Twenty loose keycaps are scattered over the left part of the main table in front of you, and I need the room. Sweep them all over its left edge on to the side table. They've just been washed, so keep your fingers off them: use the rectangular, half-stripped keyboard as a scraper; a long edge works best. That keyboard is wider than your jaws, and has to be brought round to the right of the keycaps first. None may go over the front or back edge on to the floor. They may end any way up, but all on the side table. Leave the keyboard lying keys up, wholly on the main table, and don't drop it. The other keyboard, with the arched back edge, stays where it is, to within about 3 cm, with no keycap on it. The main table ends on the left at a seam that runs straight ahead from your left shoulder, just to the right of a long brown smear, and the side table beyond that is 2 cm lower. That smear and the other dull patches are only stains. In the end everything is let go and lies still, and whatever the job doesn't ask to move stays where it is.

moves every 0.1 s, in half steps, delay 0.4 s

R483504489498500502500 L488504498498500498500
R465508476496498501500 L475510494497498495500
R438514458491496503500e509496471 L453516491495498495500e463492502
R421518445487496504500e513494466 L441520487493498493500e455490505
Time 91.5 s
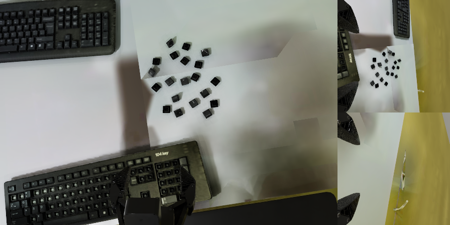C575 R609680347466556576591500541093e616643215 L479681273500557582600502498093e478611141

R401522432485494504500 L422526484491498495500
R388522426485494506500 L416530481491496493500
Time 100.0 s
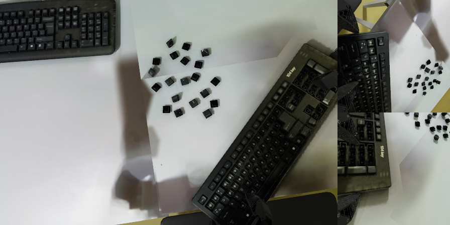C575 R570714329450587505559530575093e639617266 L515713254486572568573461556093e498617144

R526480502498498498500 L477494476500508502500e433494492
R541462494503498492500 L461490476497514506500e402494495
R532462477506498489500 L443482489499526508500
R518472460504498484500 L429480489496532510500
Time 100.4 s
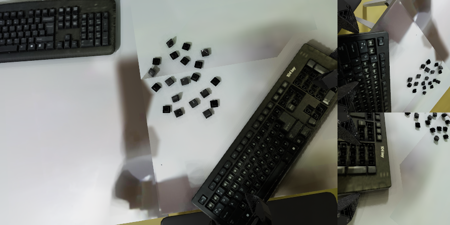C575 R570714329448586502558533575093e639616266 L515712253488571569573459555093e495616143

R494490422503496482500 L411484498496536514500
R483498402505496483500 L408490508496538514500
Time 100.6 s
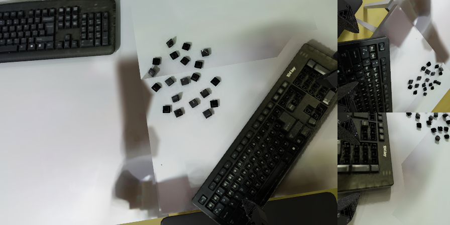C575 R574711328451587503558530575093e642614266 L511712251490572569576461552093e487615143

R471504376505496483500 L405492526496540516500
R470506370505496483500e496552433 L406494534496540516500
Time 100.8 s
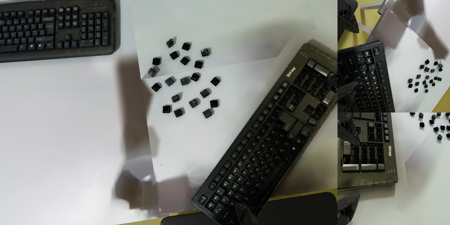C575 R577708325457590504560525576093e645613263 L505710249496573568582464544093e475613143

R457506370502496484500e476562435 L407492552498540516500
R454508378502498484500 L408494561498538516500
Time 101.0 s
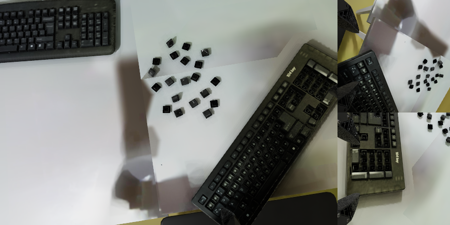C575 R576708316464593506561519577093e647615260 L497709250502574567589468533093e463609145

R449510401504498484500 L416492570498534514500
R442514416502498486500 L422494573498532512500
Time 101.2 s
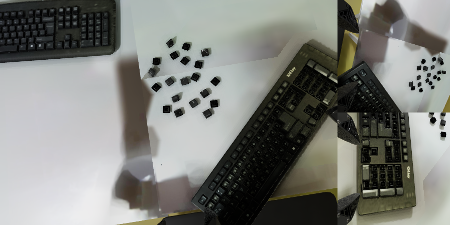C575 R574709303471595508561512578093e647619254 L488709252508576565594472520093e451607150

R448512441501498492500e445538475 L440496563500524510500
R464512460501500494500e465518491 L454498549501516508500
